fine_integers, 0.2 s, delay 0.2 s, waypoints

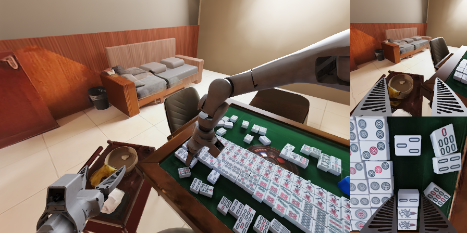R 484 -60 3, 11 13 -98, -74 67 0, 58. L 343 269 141, 93 2 -37, 2 -100 -2, 118. Base. Camera 49 25 583, 81 0 -59, 0 -100 0
48416,-5964,270,-12145,27223,1137,5821,34251,26883,14105,-25782,-26,-17479,11849,0,0,0

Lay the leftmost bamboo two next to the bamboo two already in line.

48415,-6464,2270,-12077,27303,1025,5550,34250,26886,14094,-25784,-27,-17476,11844,-13,-5,-1
